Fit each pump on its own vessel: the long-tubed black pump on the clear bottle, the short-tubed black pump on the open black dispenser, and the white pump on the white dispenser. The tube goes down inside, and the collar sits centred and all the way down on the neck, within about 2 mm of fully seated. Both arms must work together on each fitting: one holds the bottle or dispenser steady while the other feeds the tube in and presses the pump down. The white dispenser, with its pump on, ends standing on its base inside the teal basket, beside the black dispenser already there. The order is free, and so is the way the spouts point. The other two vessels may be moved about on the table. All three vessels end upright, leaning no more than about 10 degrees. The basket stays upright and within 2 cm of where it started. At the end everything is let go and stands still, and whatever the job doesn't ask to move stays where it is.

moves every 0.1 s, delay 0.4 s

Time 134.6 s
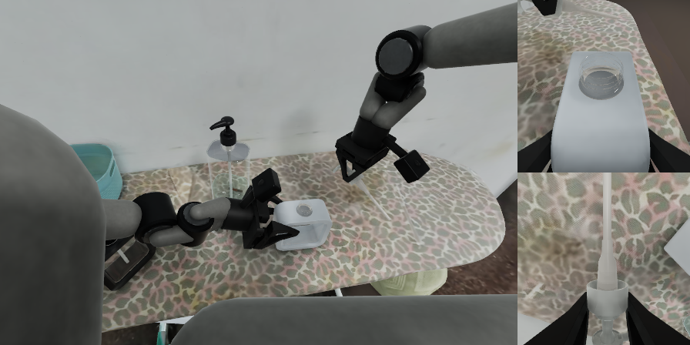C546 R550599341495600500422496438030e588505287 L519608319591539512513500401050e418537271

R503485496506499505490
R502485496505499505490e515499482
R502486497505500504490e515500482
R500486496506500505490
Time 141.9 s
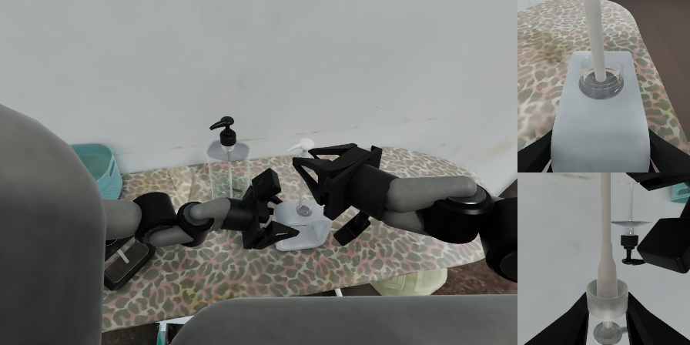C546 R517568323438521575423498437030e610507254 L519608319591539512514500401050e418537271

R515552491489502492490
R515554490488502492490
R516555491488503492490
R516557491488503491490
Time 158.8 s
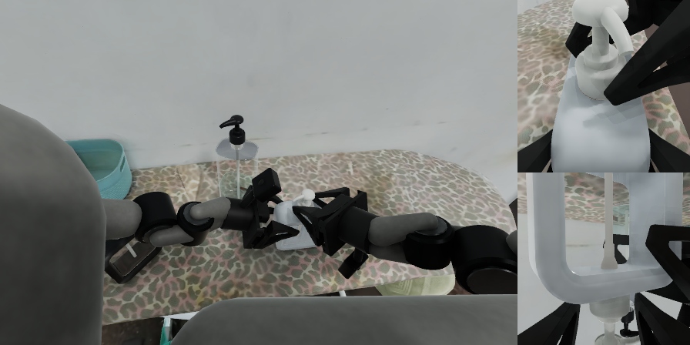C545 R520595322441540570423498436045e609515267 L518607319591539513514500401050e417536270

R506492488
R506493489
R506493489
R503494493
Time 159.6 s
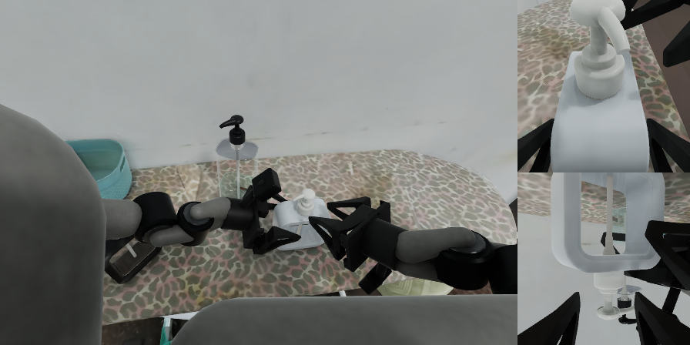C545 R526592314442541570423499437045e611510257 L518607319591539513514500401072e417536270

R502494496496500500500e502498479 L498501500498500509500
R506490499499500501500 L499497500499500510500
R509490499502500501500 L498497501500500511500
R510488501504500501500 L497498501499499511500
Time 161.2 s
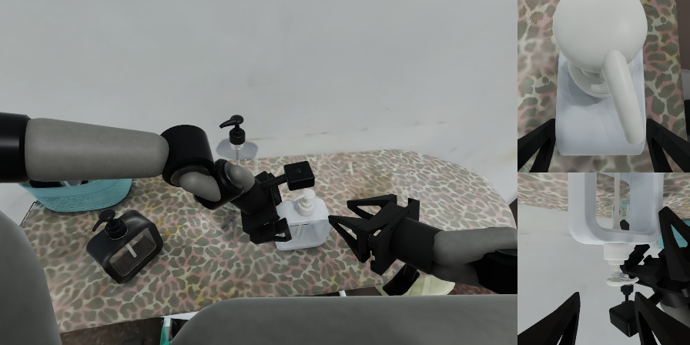C545 R533586311442540570423499437045e612507240 L512607318554584507515499401072e424520276

L502498504501500503467
L499501503501500500480
L498501503501500500490
L499500503501500500490
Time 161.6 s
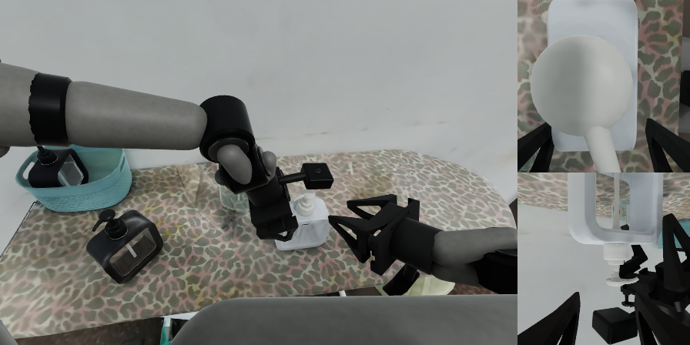C545 R533586311441540570423498437045e612507240 L512605317534594504514499401066e430517283

L499500503501499500490
L499501502
L499501502
L500495502
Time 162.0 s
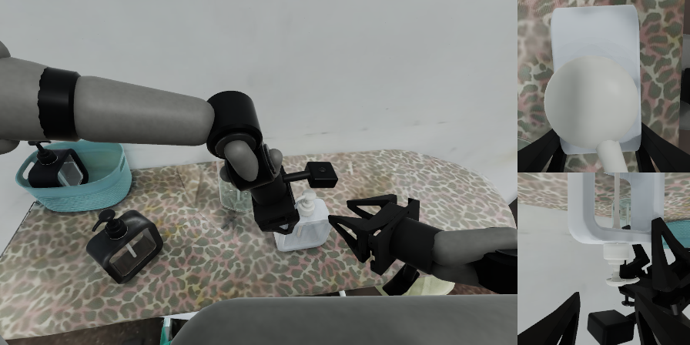C545 R533586311441540570423498437045e612507240 L513605318533594504513500401051e432517284

L500489501
L501489500
L501487498
L501487494
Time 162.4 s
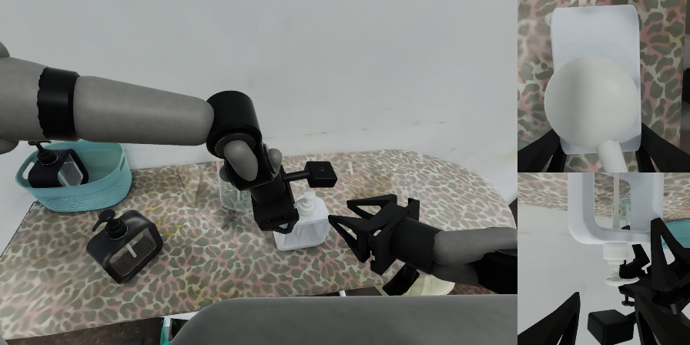C545 R533586311441540570423498437045e612507240 L512605318533594505514500401051e431517284

L500484494
L500484496
L501484495
L501487495
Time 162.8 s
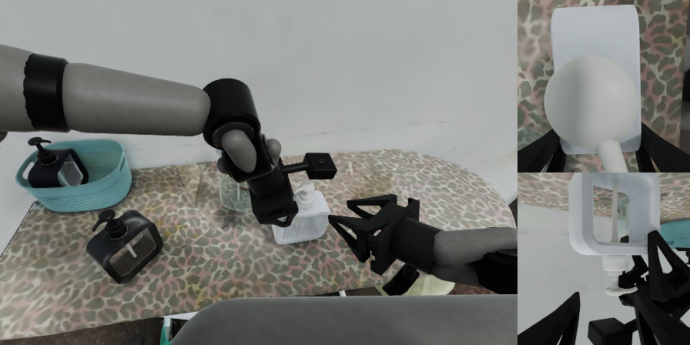C545 R533586311441540570423498437045e612507240 L511601319532594506515502401051e431514282

L499488494499499500490
L498488492498498500490
L497486493499497500490
L497485495500496500490
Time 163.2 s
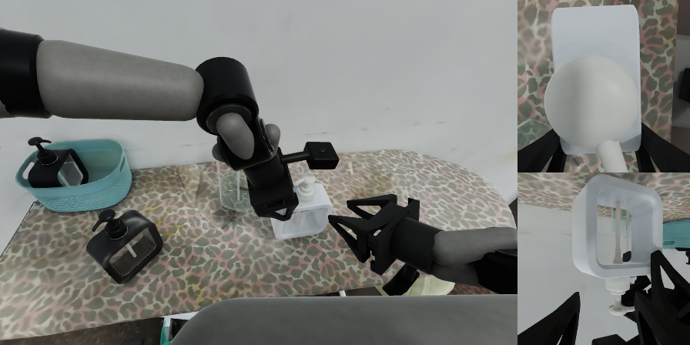C545 R533586311441540570423498437045e612507240 L511594319532594507515502401051e430510279

L496485496501496500490
L496485496501496500490
L496486495501496500490e501486486
L498491496e503488490
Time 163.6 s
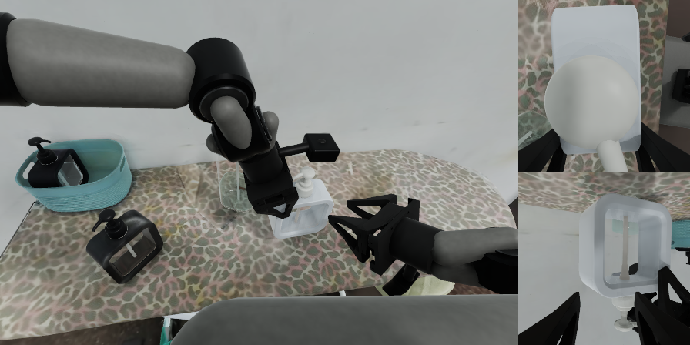C545 R533586311441540570423498437045e612507240 L510590317532595506519500402051e430507276

L497491497501497500490
L496490496500496500490
L495487495500496500490
L496486495501496500490
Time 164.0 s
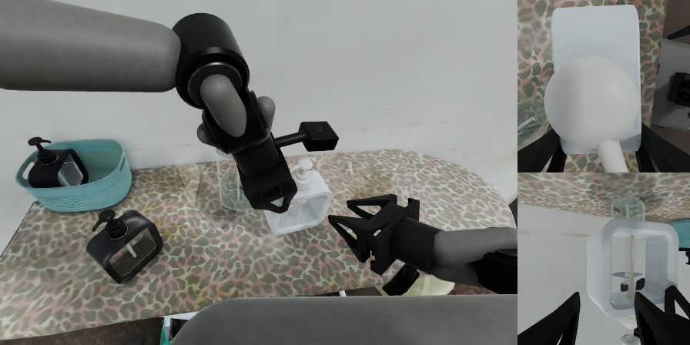C545 R533586311441540570423498437045e612507240 L508584315532594508524500403051e429503272

L495486495501495500490
L494487495501496501490e502487483
L495486495501496501490e503486482
L496488495500496500490
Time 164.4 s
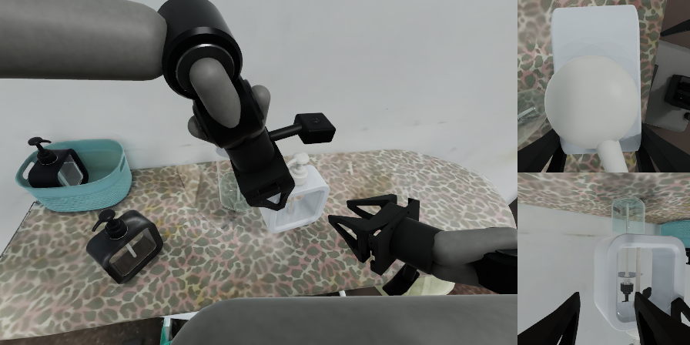C545 R533586311441540570423498437045e612507240 L506580314532594510530500405051e429500268

L495489498500496500490
L493489497500496500490
L493486497501496500490
L493486496501496500490e502491481
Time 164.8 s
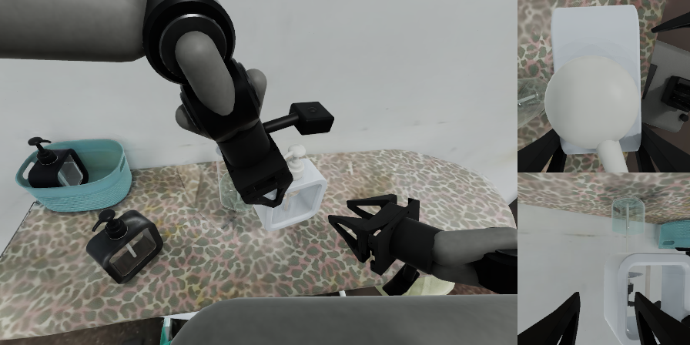C545 R533586311441540570423498437045e612507240 L504575312530595512535501407051e429496262

L494487494500496500490e503491481
L494488494500496500490
L493488496500496500490
L494490495500496500490
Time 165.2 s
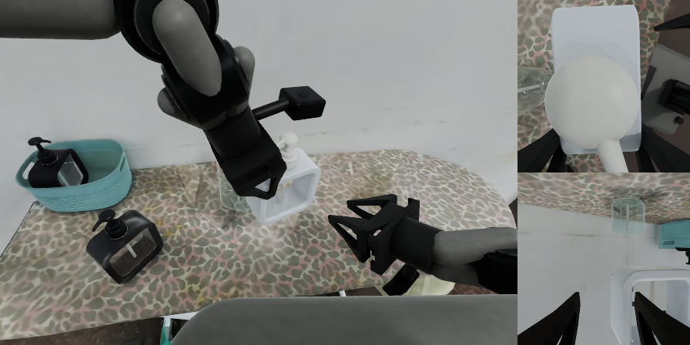C545 R533586311441540570423498437045e612507240 L501570311530594515542501409051e428494256

L495489495500497500490
L494488496500497500490
L493487496500496500490e503495483
L493488495500496500490e504495482
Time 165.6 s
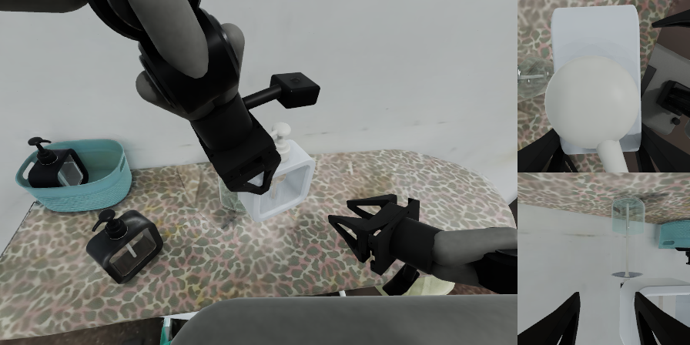C545 R533586311441540570423498437045e612507240 L498565310529594516547501412051e429491250

L492488495500496500490
L492488495499496500490
L492488495499496500490
L495489497500496500490
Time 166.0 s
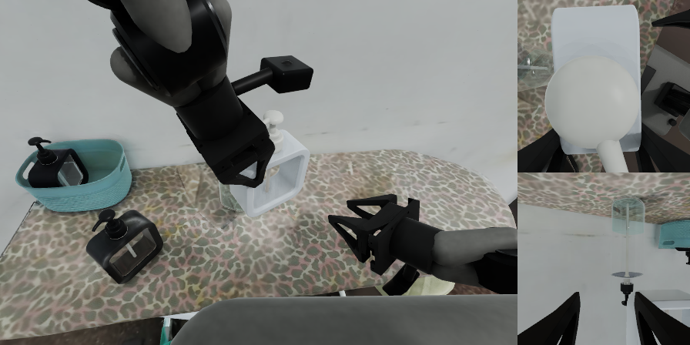C545 R533586311441540570423498437045e612507240 L496560308527594519551502414051e429490244

L494490496499496499490
L491490497500496500490
L490488498501495500490
L492488496500496500490
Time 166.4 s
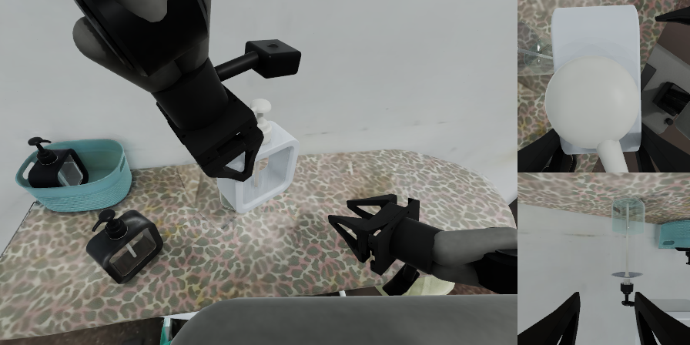C545 R533586311441540570423498437045e612507240 L492556307526595520556502417051e429489239

L490488498500496500490
L490488498500495499490e503500485
L492489496499495499490e504500485
L493490496500497500490
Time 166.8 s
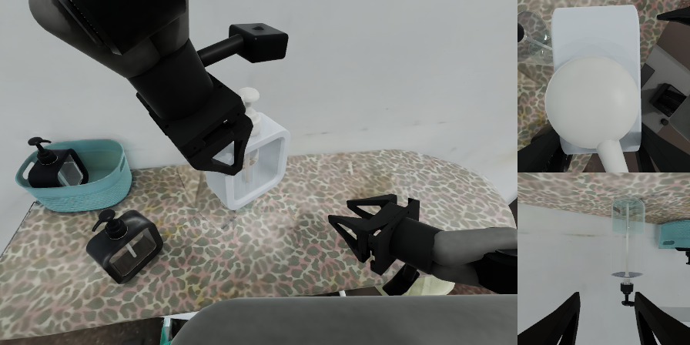C545 R533586311441540570423498437045e612507240 L489552305525595521561502421051e429489235

L493491497500497500490
L491492497500496500490
L489491499500495500490
L488490499500495500490
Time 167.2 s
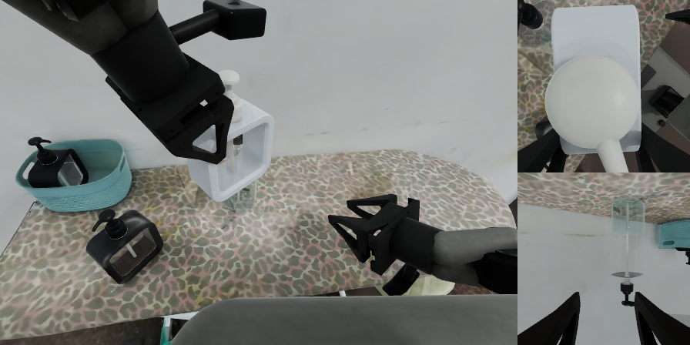C545 R533586311441540570423498437045e612507240 L485547305523594523567502425051e430489230

L488490500500495500490
L488490499501495500490
L489491498501495500490
L490491499501495500490
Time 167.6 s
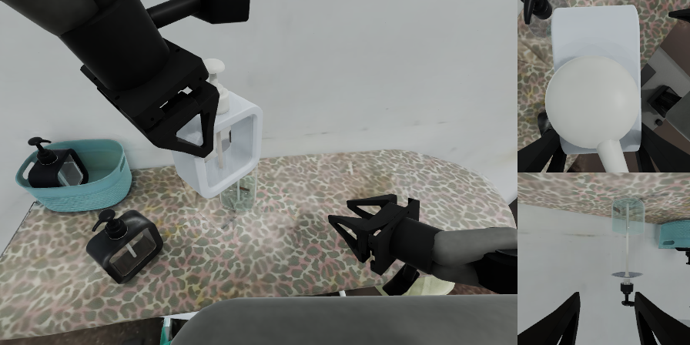C545 R533586311441540570423498437045e612507240 L481544304522595524570502429051e430490227

L489493501500495500490
L487495502500495500490
L485495502500495500490
Re501503497 L491497501500497501490e500502497
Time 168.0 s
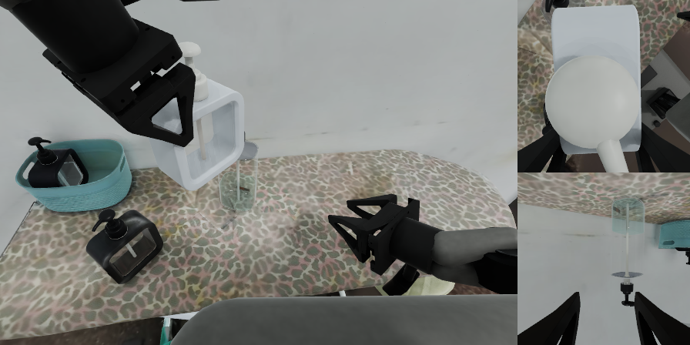C545 R533586311441540570423498437045e612507240 L476540304520594526575502434051e430491224

L491497501501496501490
L489497501500495500490
R500502499 L486496501500495500490
L485496502500495500490
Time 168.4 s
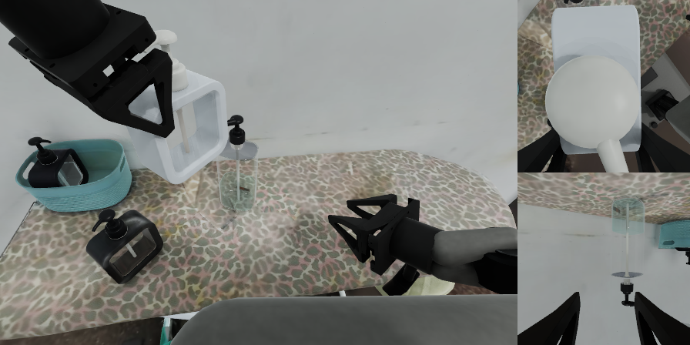C545 R532586311441540570423499436045e612507240 L472537304519594527579502439051e430491223

L489498501500496500490
L489499503500496501490
L487501504500495501490
L486503505500495500490
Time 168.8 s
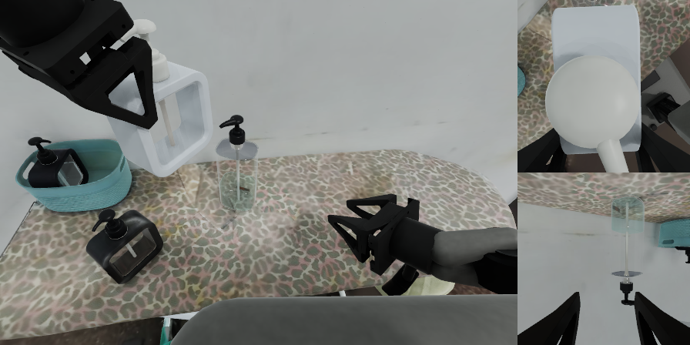C545 R532586311441540570423498436045e612507240 L467536305517594529583502444051e430492222

L486503504500495500490
L485503504499494500490
L484503505499494501490
L486503505499495500490
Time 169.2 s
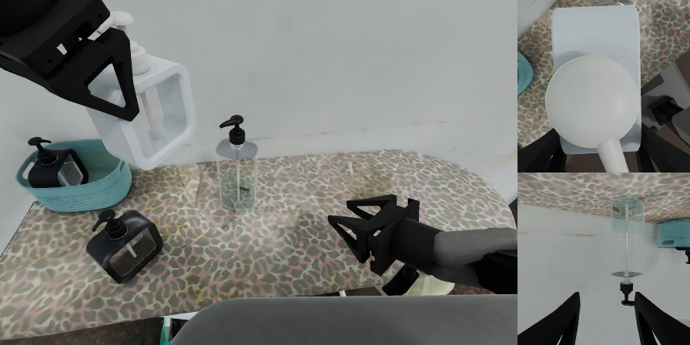C545 R532586311441540570423498437045e612507240 L463535306515594530586503449051e429492221

L489504503500496500490
L489507504499496501490
L489507506499496501490
L489507508500496500490
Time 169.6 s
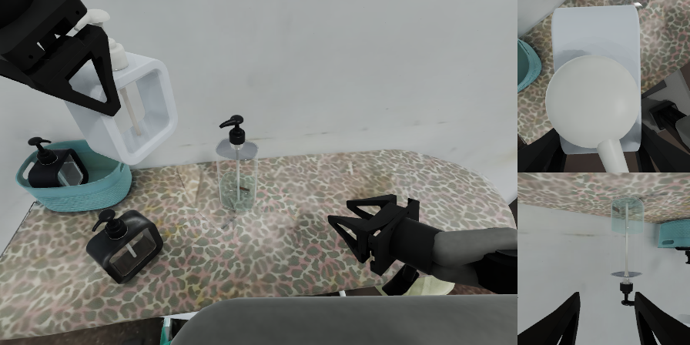C545 R532586311441540570423498436045e612507239 L457535308513594532590503456051e429493221

L490508507500496500490
L488508507500496500490
L488508508500496500490
L488509508499496500490e504498503
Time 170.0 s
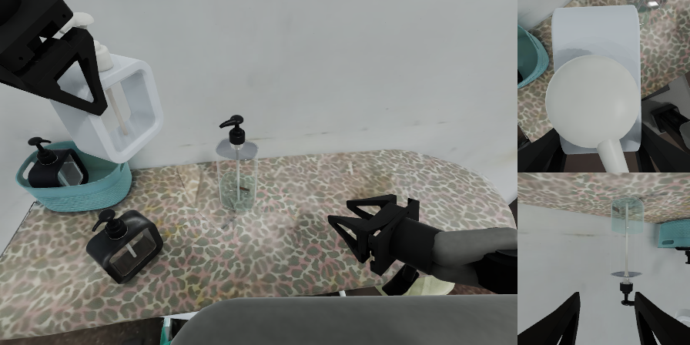C545 R532586311441540570423498436045e612507239 L452536310510594533592503461051e429493222

L489508506499496501490e504497503
L494504507500497501490
L496503509502498500490
L491508509501497500490
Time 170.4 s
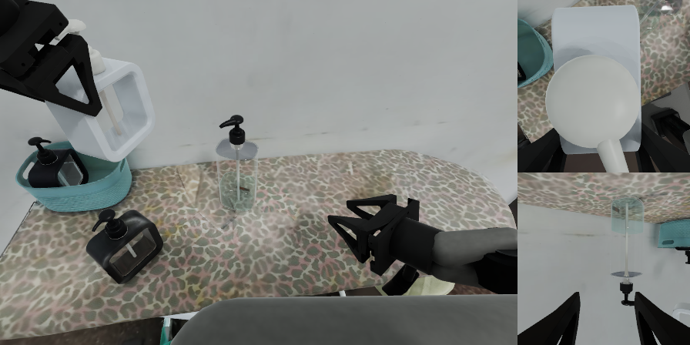C545 R532586311441540570423498436045e612507239 L447539313509594533594503467051e429493223

L489512507499497500490
L487511508499496501490
L489510508500496501490
L491510508500497501490
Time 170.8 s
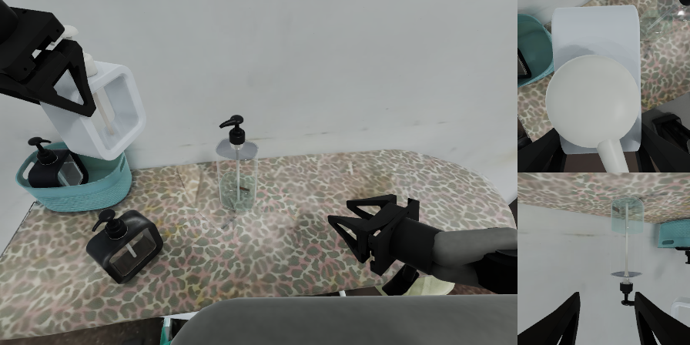C545 R532586311441540570423498436045e612507239 L444541316508594534596503471051e429492224

L493509507499497500490
L492510507
L492511508499497500490
L492512508500497500490
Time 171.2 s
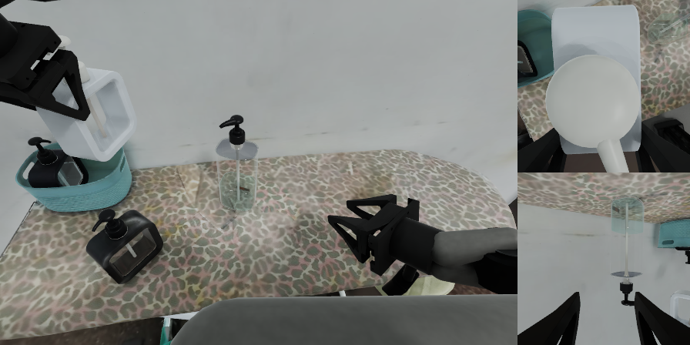C545 R532586311441540570423498436045e612507239 L439545318505594535597503477051e429492226

L493512508500497501490e504497507
L492512508499497501490e505496508
L494508509500498500490
L496505511501498499490
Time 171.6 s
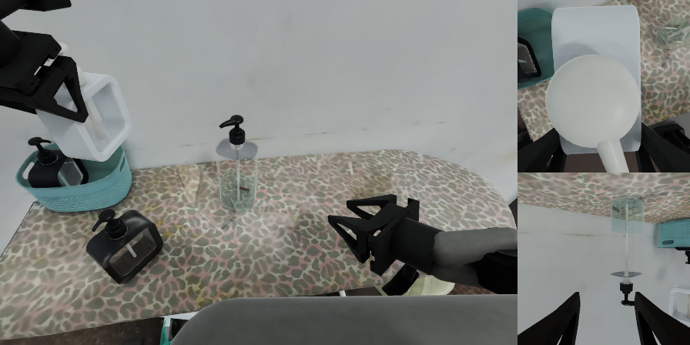C545 R532586311441540570423498436045e612507239 L436548321504594535598503481051e429492228

L496509507
L495511507499498500490
L495511508499498500490
L493512508499497500490
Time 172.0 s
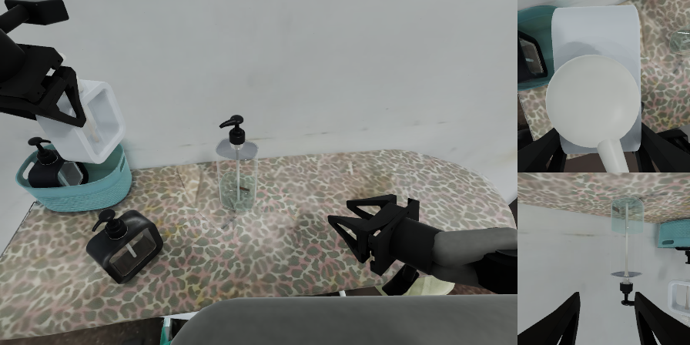C545 R532586311441540570423498436045e612507239 L431551324501594535599504486051e430491231

L492513507499497500490
L492513508500497500490
L492512508500497500490
L492512508499497500490
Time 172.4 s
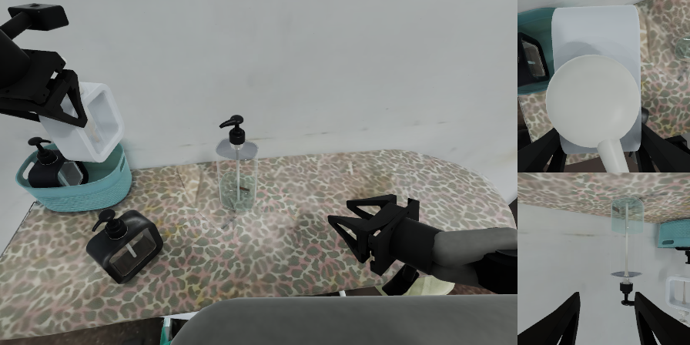C545 R532586311441540570423498436045e612507239 L429554327501594535599503489051e429491234

L494511507e505497511
L494511507499498501490e505497511
L496508508500498500490
L496505512501498500490
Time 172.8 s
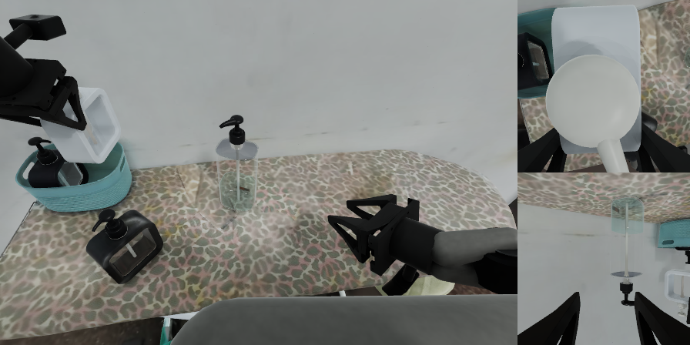C545 R532586311441540570423498436045e612507239 L425558330500593536600503493051e429491237

L493509510500497500490
L493511509500497500490
L493510509500497500490
L493510509500497500490
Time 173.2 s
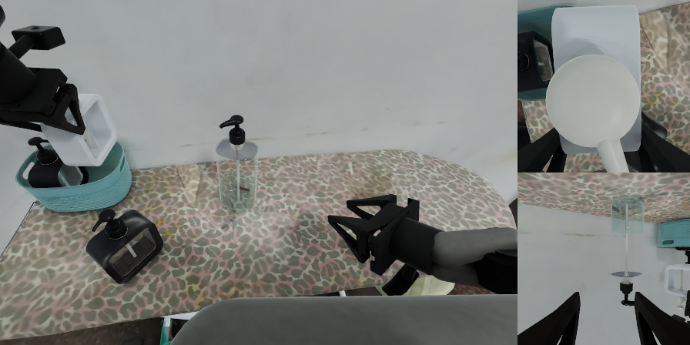C545 R532586311441540570423498436045e612507239 L421562333498594535600503497051e430491241

L494509509500497500490
L495506508
L494504507500498500490
L494503506500498500490
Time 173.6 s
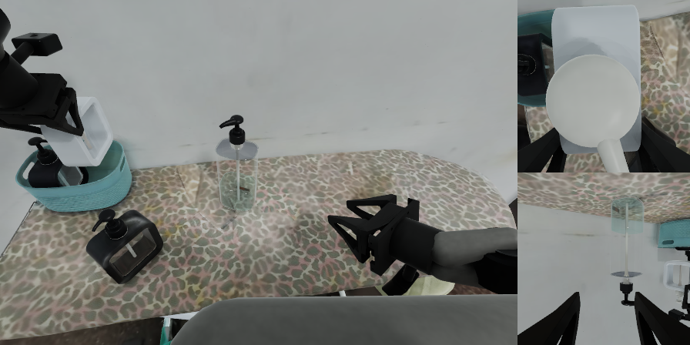C545 R532586311441540570423498436045e612507239 L417565336496594535600503502051e430491245

L496503506500498500490
L497503506
L497503506500498500490
L497502505
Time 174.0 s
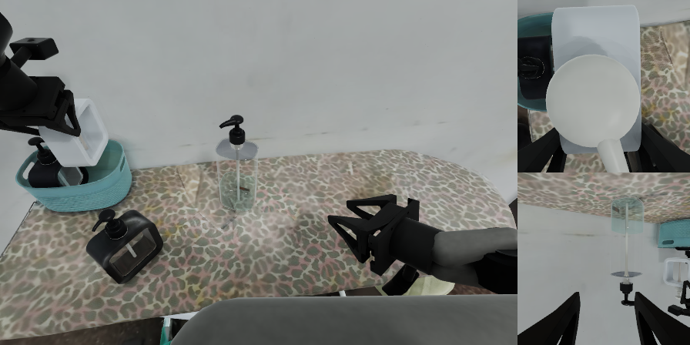C545 R532586311441540570423498436045e612507239 L414567338494594535600504506051e430492248

L498503505
L499502505500499500490
L499502505
L499502504
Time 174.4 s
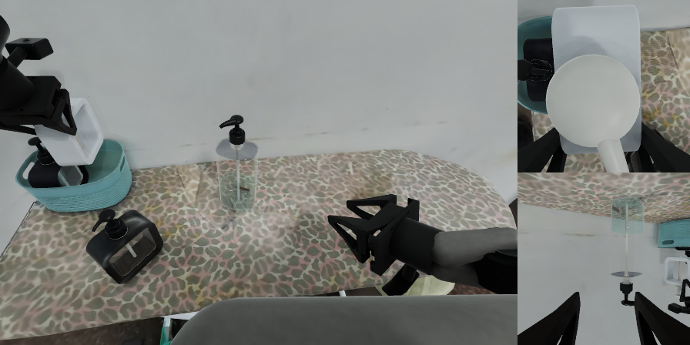C545 R532586311441540570423498436045e612507239 L411568339493594535600504509051e430492250

L499502504500499500490
L499503504
L499502505500499499490
L499502505
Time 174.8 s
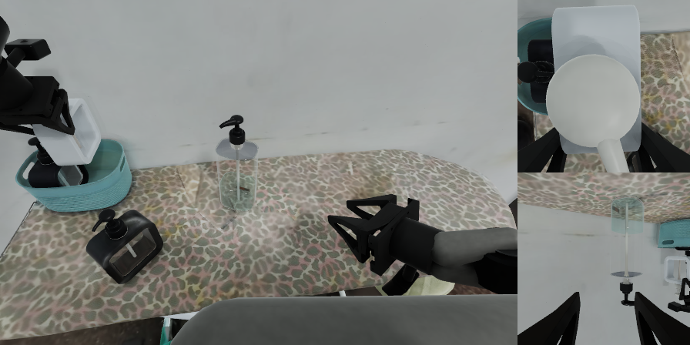C545 R532586311441540570423498436045e612507239 L409568340492594534599504511051e430493251

L499502504500499499490
L500503504
L500503505500499499490
L503502504
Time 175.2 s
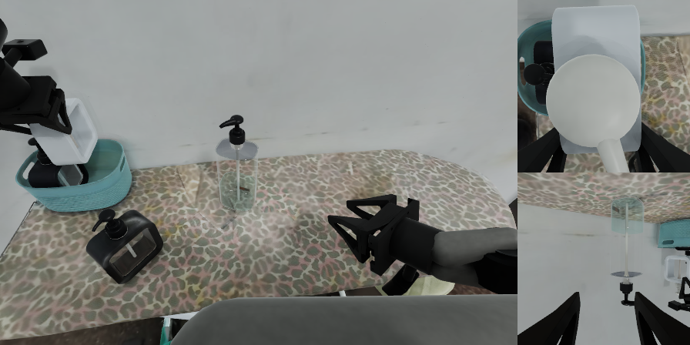C545 R532586311441540570423498436045e612507239 L407569341491594534599504513051e430493252

L504502503
L504501502
L504501502
L504501502
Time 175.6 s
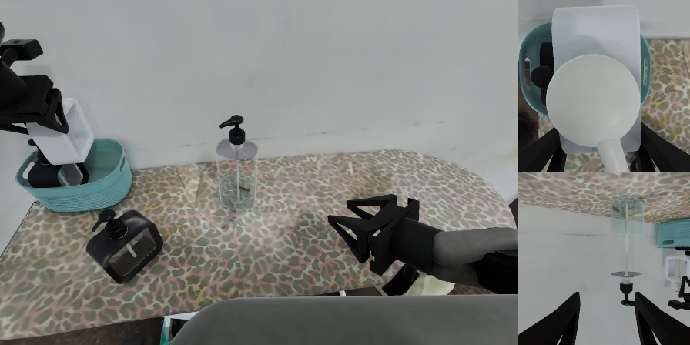C545 R532586311441540570423498436045e612507239 L406569342491594534599504515051e430494253

L504501502
L503501502
L502501501
hold
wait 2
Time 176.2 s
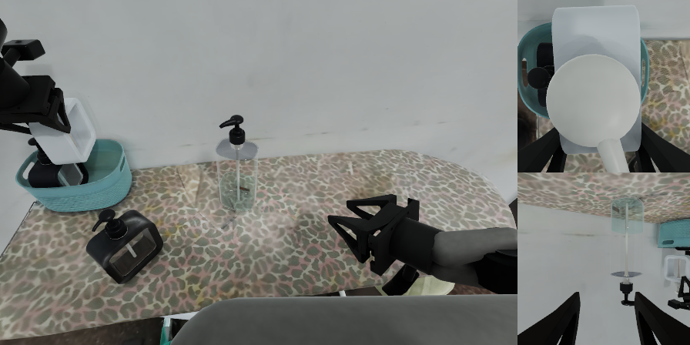C545 R532586311441540570423498436045e612507239 L406569342492594534599503515051e430494254

hold
L502507501
L503513501
L503517501
L501518499
L499519498
L498519497
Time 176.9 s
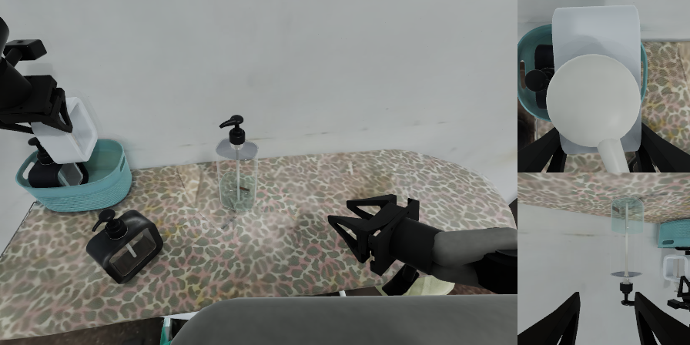C545 R532586311441540570423498436045e612507239 L407570343492593535599503515051e430494254

L498518497
L498515497
L498515497
L498517497
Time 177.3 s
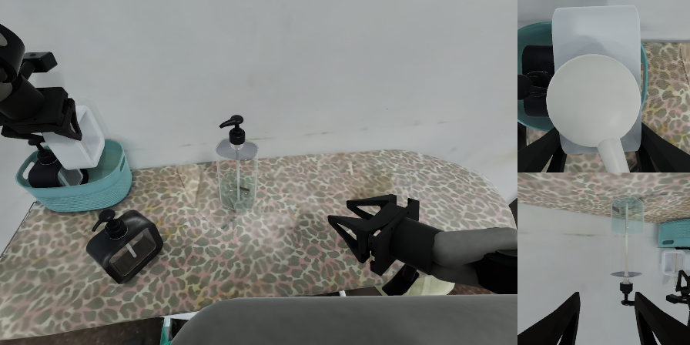C545 R532586311441540570423498436045e612507239 L408576344493593535599502515051e429495256

L498519497
L497519497
L498519497
L499516497
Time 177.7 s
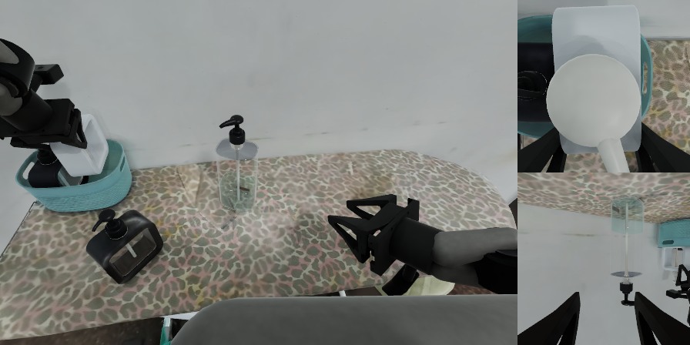C545 R532586311441540570423498436045e612507239 L408581344493593535599502515051e428497257

L498517497
L498517498
L498518497
L497518497
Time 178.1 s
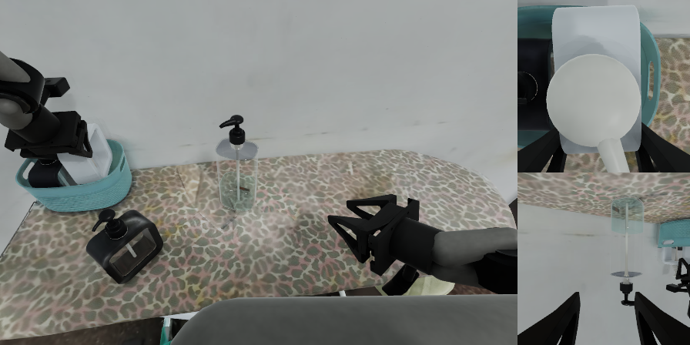C545 R532586311441540570423498436045e612507239 L408587344493593535599502515051e428499259

L497516497
L498516497
L497517497
L497514497
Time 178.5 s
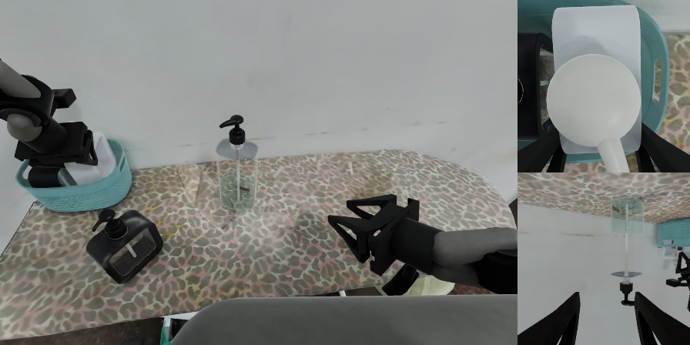C545 R532586311441540570423498436045e612507239 L408593344493593535599502515051e427500261

L497512497
L497510497
L498505498
L497502498
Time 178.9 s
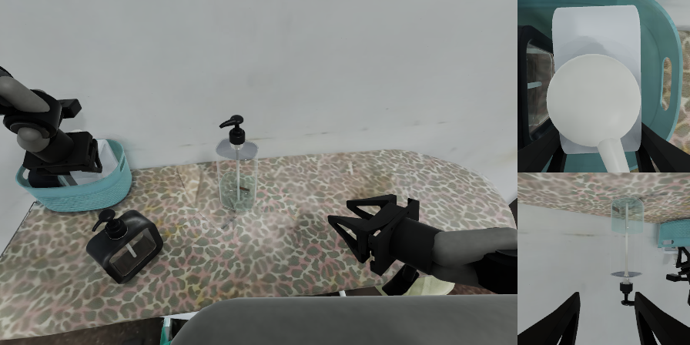C545 R532586311441540570423498436045e612507239 L408598344493593535599502515051e427502262

L496502497499501502514
L497502497499501502512
L498503497499500501509
L498503497
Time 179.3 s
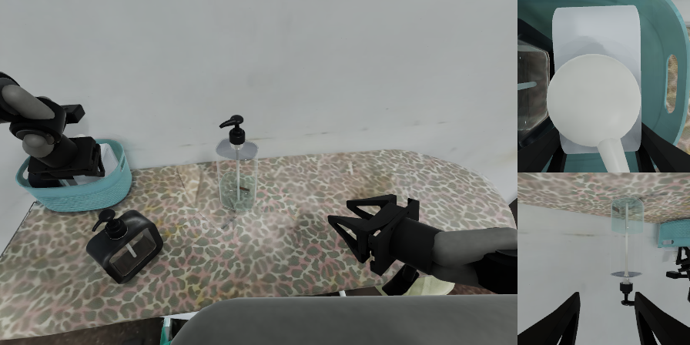C545 R532586311441540570423498436045e612507239 L408600344493593535599501515051e426503263

L498503497
L498502498
L499496496
L500490495
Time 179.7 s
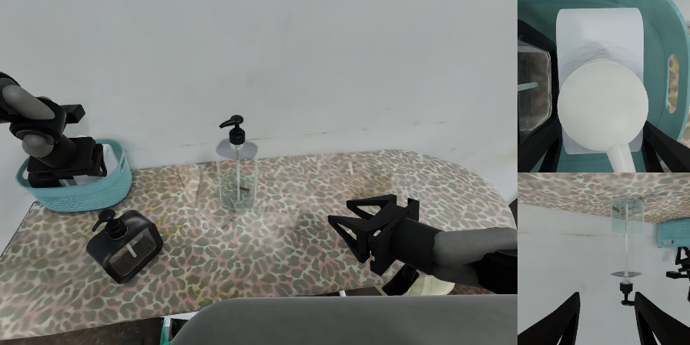C545 R532586311441540570423498436045e612507239 L408600344493593535599502514061e426503263

L501485495
L500486495
L500487494
L500486494
L500485494
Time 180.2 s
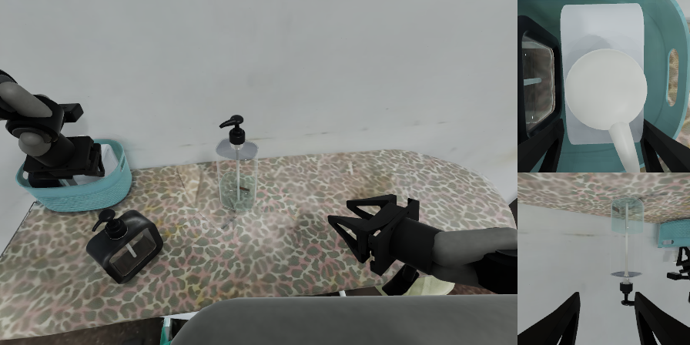C545 R532586311441540570423498436045e612507239 L407598343492594534599503514061e427502262

L500485494
L500486494
L501486494
L501486494
